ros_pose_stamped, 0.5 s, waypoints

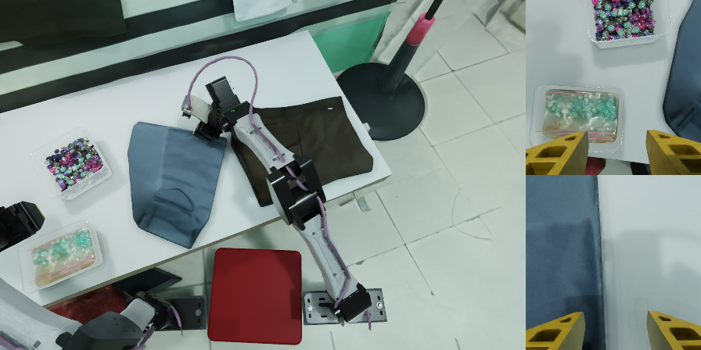R 524 148 52, 28 67 -69, 94 -32 7, 41. L 194 442 266, 44 20 -87, 45 -89 3, 38. Camera 55 -36 832, 36 0 -93, -4 -100 -1
right_pose: {position: {x: 0.5242, y: 0.1480, z: 0.0517}, orientation: {x: -0.739, y: -0.545, z: -0.340, w: 0.203}}
right_gripper: {position: 0.0408}
left_pose: {position: {x: 0.1940, y: 0.4417, z: 0.2660}, orientation: {x: -0.940, y: -0.229, z: -0.248, w: 0.046}}
left_gripper: {position: 0.0382}

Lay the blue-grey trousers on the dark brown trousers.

right_pose: {position: {x: 0.5208, y: 0.1556, z: 0.0461}, orientation: {x: -0.732, y: -0.553, z: -0.339, w: 0.207}}
right_gripper: {position: 0.0398}
left_pose: {position: {x: 0.1929, y: 0.4572, z: 0.2695}, orientation: {x: -0.934, y: -0.249, z: -0.247, w: 0.065}}
left_gripper: {position: 0.0392}
